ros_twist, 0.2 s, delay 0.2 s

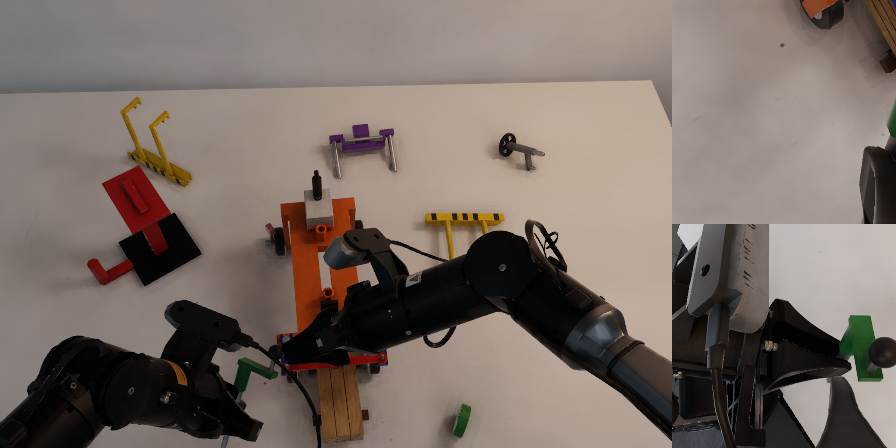R 246 51 218, -6 81 -58, 48 -49 -73, 31. L 208 136 140, 16 -32 -94, -49 -85 21, 9. Camera 15 26 813, 54 -2 -84, -3 -100 0

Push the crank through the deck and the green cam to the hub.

right_twist: {linear: {x: 0.001, y: -0.001, z: 0.002}, angular: {x: 0.00, y: 0.00, z: 0.00}}
right_gripper: {position: 0.030}
left_twist: {linear: {x: -0.004, y: -0.004, z: -0.001}, angular: {x: 0.01, y: 0.03, z: 0.02}}
left_gripper: {position: 0.000}
